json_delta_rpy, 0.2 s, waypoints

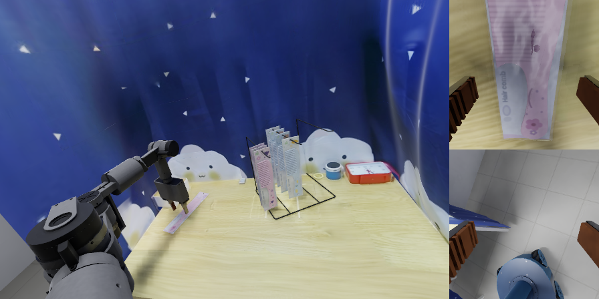R 314 -486 417, 56 1 -83, -44 -85 -30, 68. L 309 822 43, 0 0 -100, 39 -92 0, 68. Base. Head 56 32. Camera 161 33 596, 44 80 -40, 79 -56 -24

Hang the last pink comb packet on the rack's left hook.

{"right": {"position": {"x": -0.3, "y": -0.2, "z": 0.0}, "rotation": {"roll": 0.0, "pitch": -0.1, "yaw": 0.0}}, "left": {"position": {"x": 0.0, "y": 0.3, "z": -16.6}, "rotation": {"roll": 0.0, "pitch": 0.0, "yaw": -0.1}, "grip": 1.00}, "head": {"pan": -0.1, "tilt": 0.1}}
